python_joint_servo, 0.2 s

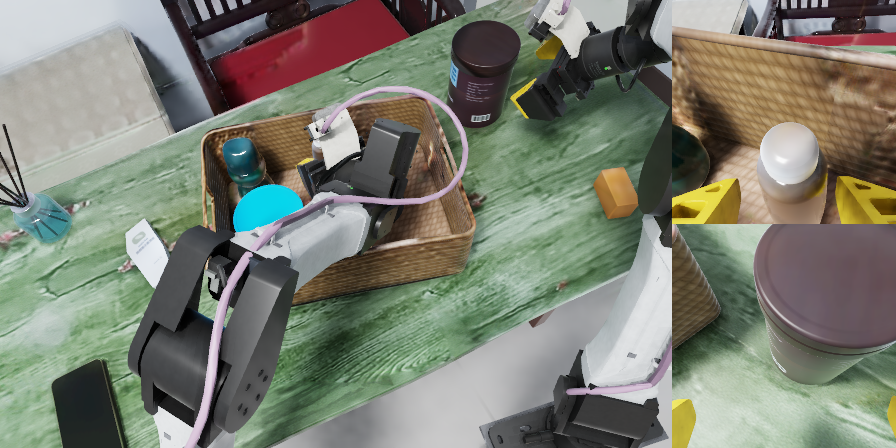R joints -32 119 98 -50 -44 -67, 452 -374 145, 57 47 -67, 67 -74 5, 94. L joints -45 124 82 -2 -51 -34, 456 -47 98, 87 23 -44, 23 -97 -5, 47. Camera -6 -1 710, 49 -4 -87, -28 -95 -11
right.servo_j([-0.552, 2.071, 1.706, -0.868, -0.775, -1.173])
right.gripper.move(0.094)
left.servo_j([-0.788, 2.165, 1.430, -0.032, -0.888, -0.592])
left.gripper.move(0.047)

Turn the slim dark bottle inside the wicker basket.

right.servo_j([-0.562, 2.046, 1.694, -0.845, -0.771, -1.178])
left.servo_j([-0.776, 2.168, 1.446, -0.002, -0.867, -0.580])
left.gripper.move(0.046)
